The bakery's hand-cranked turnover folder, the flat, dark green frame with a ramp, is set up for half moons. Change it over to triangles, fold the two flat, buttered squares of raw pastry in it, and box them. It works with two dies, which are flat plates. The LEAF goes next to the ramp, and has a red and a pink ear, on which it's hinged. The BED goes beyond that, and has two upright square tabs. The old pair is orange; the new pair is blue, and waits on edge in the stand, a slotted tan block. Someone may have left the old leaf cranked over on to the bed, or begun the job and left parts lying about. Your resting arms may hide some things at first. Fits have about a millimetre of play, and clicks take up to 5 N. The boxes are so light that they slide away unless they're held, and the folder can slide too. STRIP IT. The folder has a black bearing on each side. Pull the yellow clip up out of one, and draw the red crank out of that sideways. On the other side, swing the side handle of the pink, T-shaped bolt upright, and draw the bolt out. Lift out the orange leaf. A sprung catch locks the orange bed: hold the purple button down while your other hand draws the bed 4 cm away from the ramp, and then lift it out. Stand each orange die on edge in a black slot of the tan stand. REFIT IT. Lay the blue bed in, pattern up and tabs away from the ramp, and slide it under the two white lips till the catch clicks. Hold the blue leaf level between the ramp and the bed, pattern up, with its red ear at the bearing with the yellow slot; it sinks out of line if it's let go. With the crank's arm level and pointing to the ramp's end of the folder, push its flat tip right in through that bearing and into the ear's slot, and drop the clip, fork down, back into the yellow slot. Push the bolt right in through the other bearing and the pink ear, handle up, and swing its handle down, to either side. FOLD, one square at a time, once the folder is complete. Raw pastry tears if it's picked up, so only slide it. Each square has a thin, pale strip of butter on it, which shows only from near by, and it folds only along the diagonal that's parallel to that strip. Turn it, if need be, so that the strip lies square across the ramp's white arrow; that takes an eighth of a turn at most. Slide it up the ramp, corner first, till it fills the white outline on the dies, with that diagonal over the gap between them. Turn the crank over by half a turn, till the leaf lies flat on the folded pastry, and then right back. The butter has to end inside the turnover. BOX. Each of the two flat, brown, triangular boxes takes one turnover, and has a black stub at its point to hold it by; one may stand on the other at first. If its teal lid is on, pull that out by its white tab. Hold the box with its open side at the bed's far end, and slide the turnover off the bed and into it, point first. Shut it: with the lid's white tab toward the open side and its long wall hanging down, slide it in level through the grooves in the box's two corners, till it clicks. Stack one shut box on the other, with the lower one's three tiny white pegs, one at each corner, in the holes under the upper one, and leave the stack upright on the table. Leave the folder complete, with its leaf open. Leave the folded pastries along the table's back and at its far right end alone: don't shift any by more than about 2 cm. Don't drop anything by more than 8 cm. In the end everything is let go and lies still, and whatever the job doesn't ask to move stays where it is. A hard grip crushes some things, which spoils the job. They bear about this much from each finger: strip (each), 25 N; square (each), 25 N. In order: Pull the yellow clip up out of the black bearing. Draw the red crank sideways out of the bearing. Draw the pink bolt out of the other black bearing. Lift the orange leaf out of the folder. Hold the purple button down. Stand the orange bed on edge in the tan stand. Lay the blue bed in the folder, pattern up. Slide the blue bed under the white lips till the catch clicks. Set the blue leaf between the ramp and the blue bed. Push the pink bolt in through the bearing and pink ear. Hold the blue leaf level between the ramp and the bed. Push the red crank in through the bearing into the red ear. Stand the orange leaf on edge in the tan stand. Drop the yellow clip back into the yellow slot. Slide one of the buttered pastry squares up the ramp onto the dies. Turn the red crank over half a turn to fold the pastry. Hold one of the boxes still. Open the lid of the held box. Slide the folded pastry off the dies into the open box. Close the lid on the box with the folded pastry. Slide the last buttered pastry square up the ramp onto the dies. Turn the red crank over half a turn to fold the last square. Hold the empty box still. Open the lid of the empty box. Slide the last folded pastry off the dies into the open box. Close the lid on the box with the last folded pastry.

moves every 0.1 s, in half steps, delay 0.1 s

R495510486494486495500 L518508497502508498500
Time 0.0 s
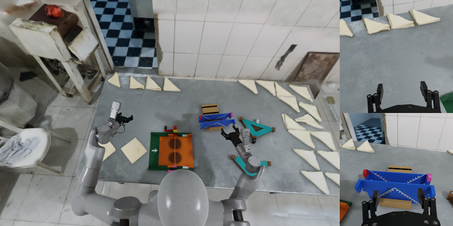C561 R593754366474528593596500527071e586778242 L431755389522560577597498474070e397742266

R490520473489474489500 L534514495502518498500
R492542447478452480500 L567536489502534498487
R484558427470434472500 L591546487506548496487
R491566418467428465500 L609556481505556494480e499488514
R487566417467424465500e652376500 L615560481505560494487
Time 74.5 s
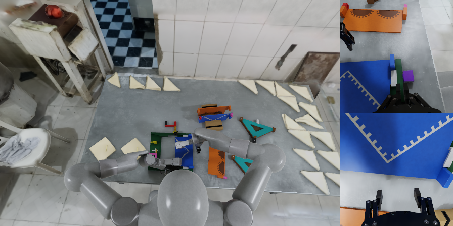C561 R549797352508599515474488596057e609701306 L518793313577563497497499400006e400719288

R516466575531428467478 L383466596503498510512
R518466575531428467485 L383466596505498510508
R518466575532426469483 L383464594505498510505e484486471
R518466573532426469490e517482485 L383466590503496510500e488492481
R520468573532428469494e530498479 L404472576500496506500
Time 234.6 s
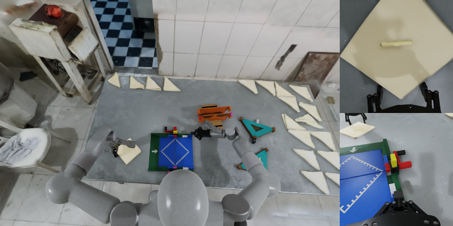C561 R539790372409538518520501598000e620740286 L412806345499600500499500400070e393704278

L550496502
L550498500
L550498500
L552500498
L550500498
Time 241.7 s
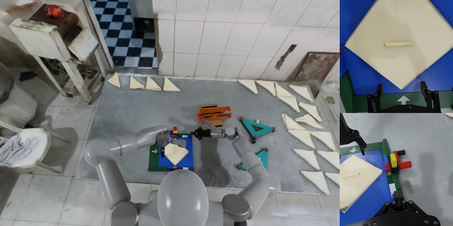C561 R539790372409538518520501598000e620740286 L490799344500600501500501400070e427701311

L502490496
L506492498e510480501
L524498498500500500484e525482508
L535502505502502500484
L544506502500502500463
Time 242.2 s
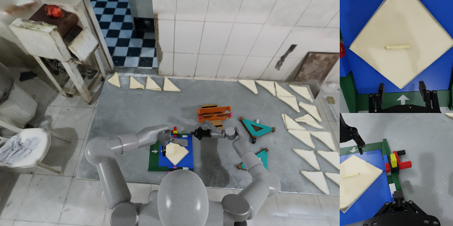C561 R539790372409538518520501598000e620740286 L493796344500600501500501400061e430697312

L548508502500502500472
L542510499500502500469
L530508498500502500483e535492509
L514506497500500500490e522488504
hold
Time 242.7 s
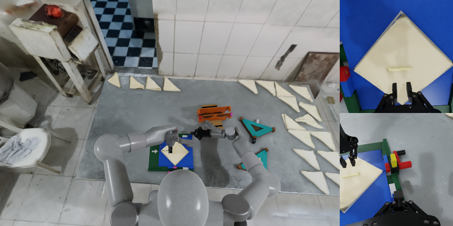C561 R539790372409538518520501598000e620740286 L503798344501600501498501400017e438698315

hold
hold
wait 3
L508508499498502500500
L514514499
L516518499
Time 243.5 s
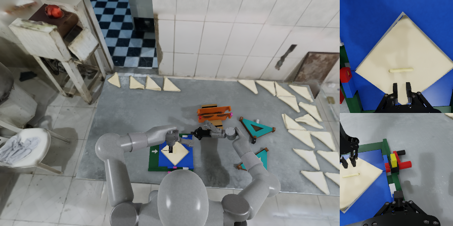C561 R539790372409538518520501598000e620740286 L504799345500600501498501400016e440697315

L514518499e525498506
L514512499e526492504
L510504503
L514502501
L518502501
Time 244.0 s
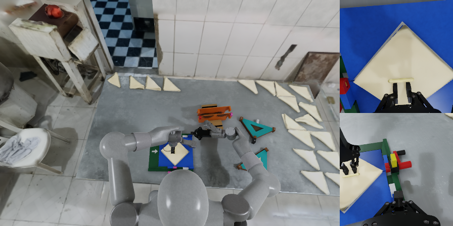C561 R539790372409538518520501598000e620740286 L507801345500600501497501400016e444697316

L520502498
L520502498e526492502
L520502498e526490502
L518498503
L518498501
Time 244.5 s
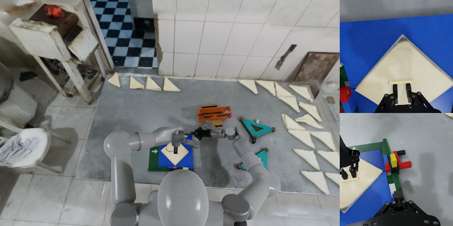C561 R539790372409538518520501598000e620740286 L512802344500600500498500400016e449697317

L518500501
L510500499
L504502498
hold
hold
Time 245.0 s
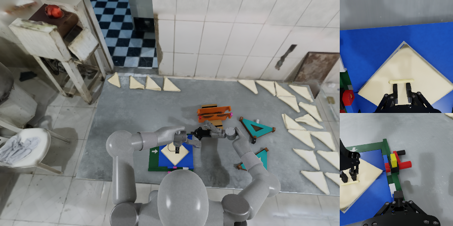C561 R539790372409538518520501598000e620740286 L514801345500600501497501400016e451696317

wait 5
L496498500
L492498499
L488486499
L488476501
L486468505e493468493
L486468505502496500500e491466491
L479472512504488498500
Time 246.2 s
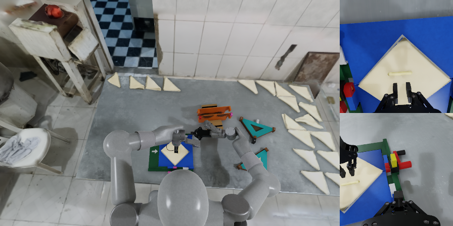C561 R539790372409538518520501598000e620740286 L512797345501600500498500400016e447694316

L471478516506482496500
L450472532511460489510
L433464544515442485510
L418464555516426479517e384520461
L417462561520418474512e398506452
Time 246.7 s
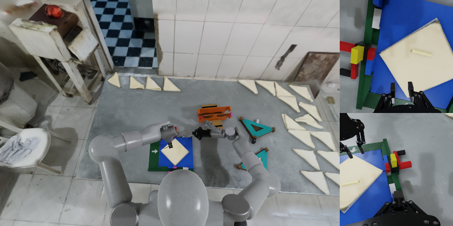C561 R539790372409538518520501598000e620740286 L500790353507599511533508406026e432695312

L432478576524410476507
L454494582526404474500
L490522577524406474500
L512540571520414478500
L527542558514432481500
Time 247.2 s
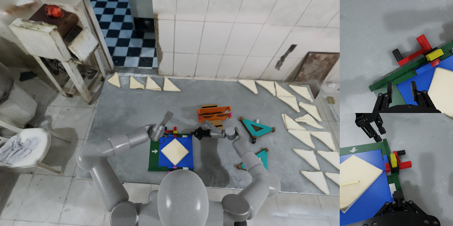C561 R539790372409538518520501598000e620740286 L490788373508591540592508463035e420701307

L526538548513446485500e536586519
L517526531509466489500e521576508
L515522509501480492500
L505506508502490498500
L504500504
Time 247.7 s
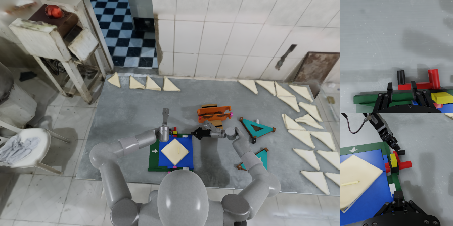C561 R539790372409538518520501598000e620740286 L494795382501587550600501498035e427715311

hold
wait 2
R500512500502500502500 L499512510
R502524500 L497522518
R500526498 L500534520
R498520498 L502538520e510542499
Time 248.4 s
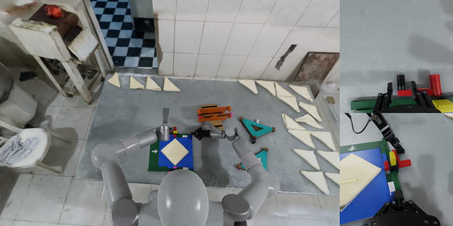C561 R539793372409537519520500598000e620741286 L494797385500586550600500499035e429716312

R498518498 L501532514e508544495
R498516498 L502528506
R498510498 L502512504
R498508496 L502504502
R498508496 L502500500500502498475
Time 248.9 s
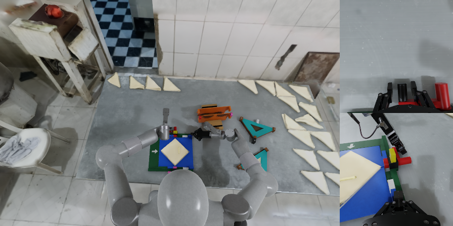C561 R539795373409537519520500598000e619742287 L494803387500587550600500499035e431722312

R498508498 L502500500500502498475
R500508498 L500500498500500500483
R500508496 L502500498500500500494
R498508496 L502502498500500500495
R498508496 L502502498500500500495
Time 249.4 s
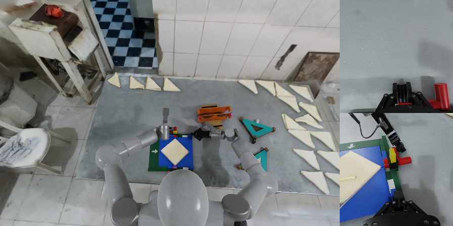C561 R539795373409537519520500598000e619742287 L494803388501586550600500499016e431722312

R500508498 L502502498500500500505
R500508496
R500508496
R500508496
R500508496
R500508496
R500508498
R500508498
R500508496 L500482500
R500508496 L498464500
R500508496 L506448502
R500508496 L512440503
R500508496 L524440502e504498502
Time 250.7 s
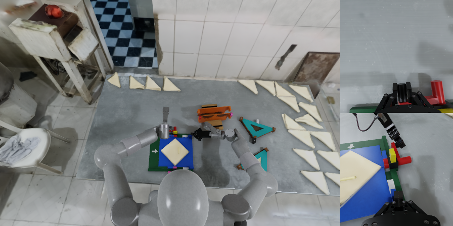C561 R539795373409537519520500598000e619742287 L494797387500587550600501499016e430720312

R500508496 L534442503e512502505
R500508496 L542454503
R500508498 L546460502
R500508498 L556466501
R500508496 L560472501
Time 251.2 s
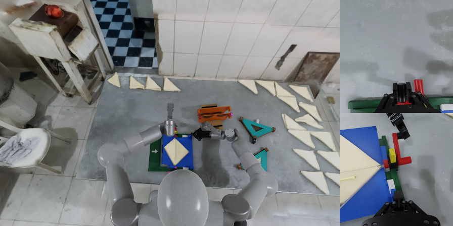C561 R539795373409537519520500598000e619742287 L502786387499587550600501499016e435719314

R500508496 L560484499
R500508496 L560492499e547512510
R500508496 L558504499e549520508
R500508498 L556512499
R500508498 L550522502
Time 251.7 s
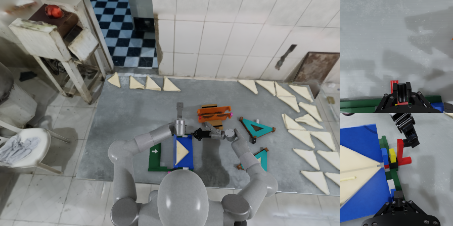C561 R539795373409537519520500598000e619742287 L517784387501586550600500498016e447720316

R500508496 L546528502
R500508496 L540538501
R500508496 L534542501
R500508496 L526544502
R500508498 L518544503
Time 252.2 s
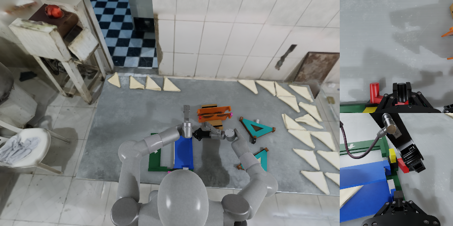C561 R539795373409537519520500598000e618742287 L527793387500586550600500498016e457725317

R500508498 L510536501
R500508496 L504530502e507524493
R500508496 L502524502e504522494
R500508496 L500522500
R500508496 L500512502
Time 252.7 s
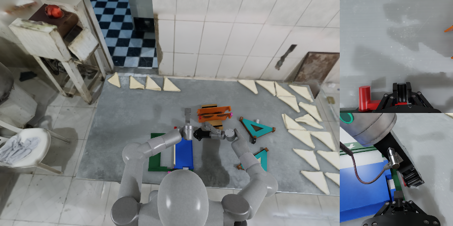C561 R539795373409537519520500598000e618742287 L529801387500586550600500499016e461729315

R500508498 L500506502
R500508498 L500500502
R500508496
R500508496
R500508496
R500508496
R500508498
R500508498 L498482500
R500508496 L498464500
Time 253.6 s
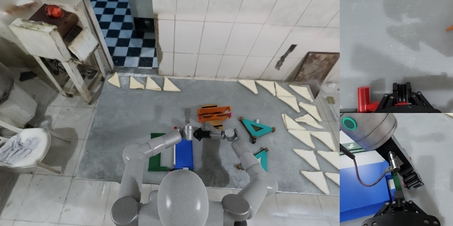C561 R539795373409537519520500598000e619742287 L529802387501587550600500499016e461730315

R500508496 L492450501
R500508496 L484444501
R500508496 L474446502
R500508498 L466450503
R500508498 L456458504
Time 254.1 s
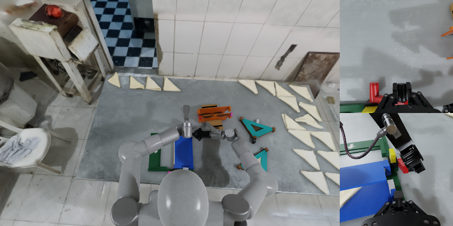C561 R539795373409537519520500598000e619742287 L526791386501587550600499499016e456725316

R500508496 L450462504
R500508496 L442472505
R500508496 L438480505
R500508496 L436490505
R500508498 L434498503
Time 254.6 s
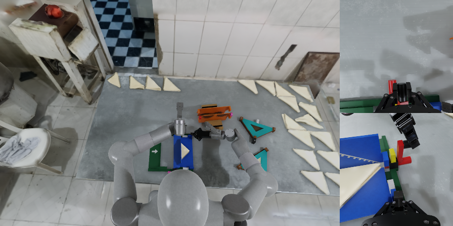C561 R539795373409537519520500598000e618742287 L515783387502587550600499498016e444722316

R500508498 L436508503
R500508496 L438516503
R500508496 L442528503
R500508496 L446534500
R500508496 L454542498
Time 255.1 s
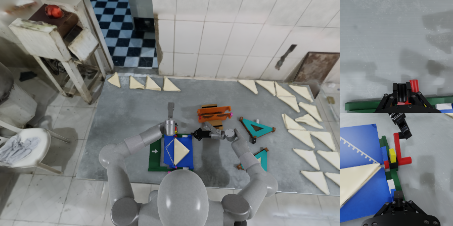C561 R539795373409537519520500598000e618742287 L501786388502586550600499499016e434723313

R500508498 L460548497
R500508498 L470552498
R500508496 L480550498
R500508496 L488544497
R500508496 L492536497
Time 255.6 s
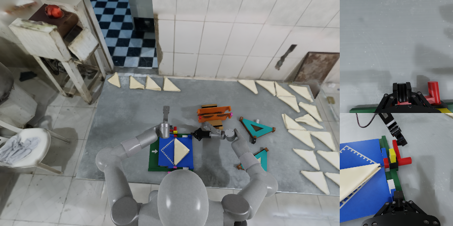C561 R539795373409537519520500598000e618742287 L494797388501586551600500499016e430727310

R500508496 L496530496
R500508498 L500526498
R500508498 L500516498500500500520
R500508496 L500506498500500500520
R500508496 L498500498500500502514
